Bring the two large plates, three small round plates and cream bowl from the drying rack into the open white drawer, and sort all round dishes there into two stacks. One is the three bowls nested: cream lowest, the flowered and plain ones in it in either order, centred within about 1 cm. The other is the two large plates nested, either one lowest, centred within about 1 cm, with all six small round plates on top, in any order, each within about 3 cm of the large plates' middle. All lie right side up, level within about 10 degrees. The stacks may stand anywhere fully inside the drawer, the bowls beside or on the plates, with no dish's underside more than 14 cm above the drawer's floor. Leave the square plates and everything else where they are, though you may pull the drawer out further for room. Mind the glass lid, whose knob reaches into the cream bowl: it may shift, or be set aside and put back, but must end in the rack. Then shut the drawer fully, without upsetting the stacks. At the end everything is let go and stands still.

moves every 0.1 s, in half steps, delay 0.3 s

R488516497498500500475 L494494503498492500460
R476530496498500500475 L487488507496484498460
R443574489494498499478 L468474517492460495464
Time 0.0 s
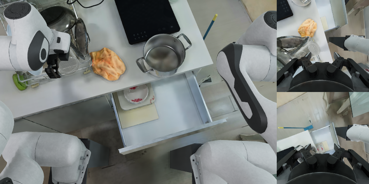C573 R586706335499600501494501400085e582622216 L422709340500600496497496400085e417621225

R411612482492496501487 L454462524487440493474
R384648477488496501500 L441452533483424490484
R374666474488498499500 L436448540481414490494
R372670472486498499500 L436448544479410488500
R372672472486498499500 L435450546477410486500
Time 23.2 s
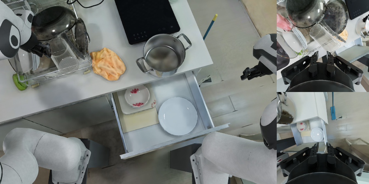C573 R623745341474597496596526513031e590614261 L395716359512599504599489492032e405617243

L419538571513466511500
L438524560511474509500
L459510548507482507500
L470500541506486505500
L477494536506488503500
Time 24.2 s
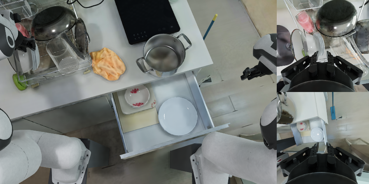C573 R623745341474597496596526513031e590614261 L377727370503599514599495516032e408614259

L495502510
hold
hold
L504498498
L504496498
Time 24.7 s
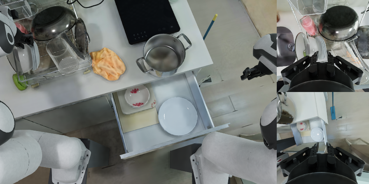C573 R623745341474597496596526513031e590614261 L374727374500599515598497520032e408614262

L504498498
L502498498
L502498498
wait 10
L502502496
L507514495498502498500
L509526495
L512544497500504498500
L512560503
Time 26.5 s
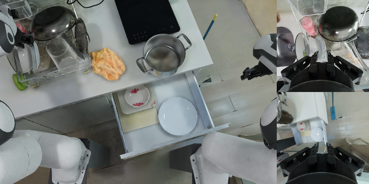C573 R623745341474597496596526513031e590614261 L375726374500599515598497520032e408614262

L507566509
L503566512498506502500
L498558516498506502500
L495550516498506504500
L493538515500506504500
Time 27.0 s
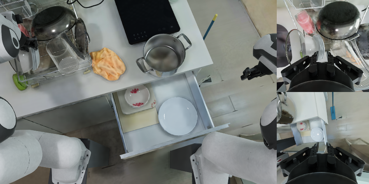C573 R623745341474597496596526513031e590614261 L377734372503599516598494520032e409614265

L491528513
L493518511
L493512509
L493510509500504502494
L493510509500504502494
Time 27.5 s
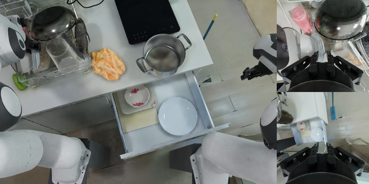C573 R623745341474597496596526513031e590614261 L377740373502599516598495520032e410615271

L493510507
L495508508
L495506508
L497502508
L495500506
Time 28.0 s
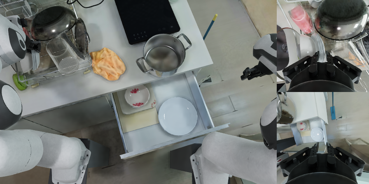C573 R623745341474597496596526513031e590614261 L377741374502599516598495519026e410615272

L498498504
hold
hold
L500498498498500500474
L500498498498500500474
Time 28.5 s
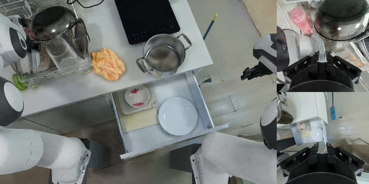C573 R623745341474597496596526513031e590614261 L377741375501599516598496518026e410615273

L500500498498500500478
L500500498498500500484
L500500498498500500484
L500500498498500500484
hold
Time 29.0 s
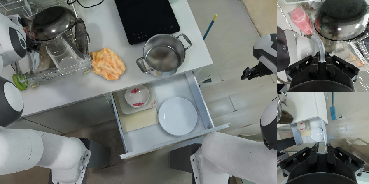C573 R623745341474597496596526513031e590614261 L377741375501599516598496518016e410615273

hold
hold
hold
hold
hold
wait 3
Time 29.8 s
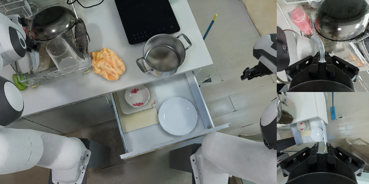C573 R623745341474597496596526513031e590614261 L376741375502599515598496518016e410615273

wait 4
L504490496
L508480497
L518450498
L528420497
L536388497
L540364500506498499485
L541344492506500499485
L540332482506502501485
L542320460502506502490
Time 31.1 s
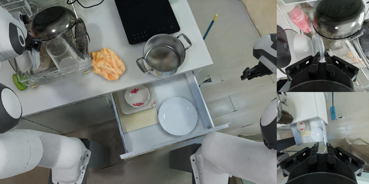C573 R623745341474597496596526513031e590614261 L381733373501599510598497517015e410614266

L548314440496508504490
L561322427492516501490
L573332425492524501490
L597360429494538497490
L617384433495550493490
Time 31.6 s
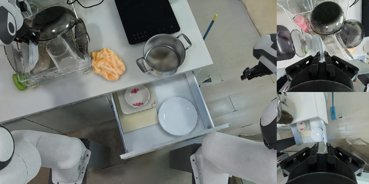C573 R623745341474597496596526513031e590614261 L391706366502600503599498511014e409615249

L640410441495564487490
L660428445496574484490
L673448450498582478490
L681460453498586476490
L679482453498586476490
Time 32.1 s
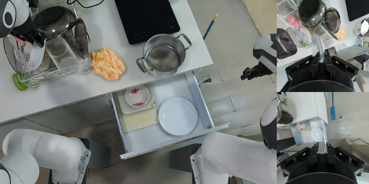C573 R623745341474597496596526513031e590614261 L412687352503600493598496482014e407617237

L677496450498586478490
L671518450498584480490
L667536449496582482490
L663556451496580484490
L661570455498578484490
